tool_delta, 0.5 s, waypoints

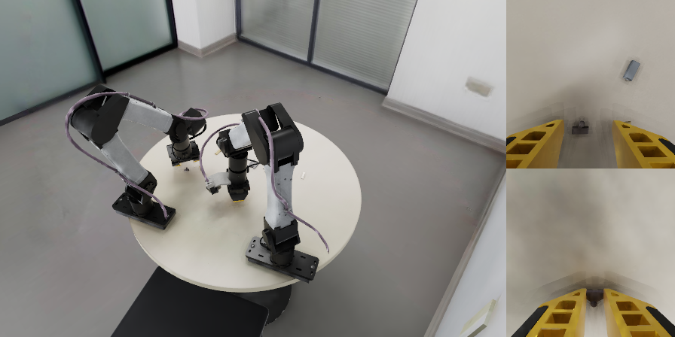R -55 864 750, -7 100 -2, -23 1 97, 14. L -238 844 900, -5 92 38, 96 -7 28, 42. Camera 877, 0 70 71, 100 0 0

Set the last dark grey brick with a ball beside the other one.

R500500500500500500513 L500500500500500500499
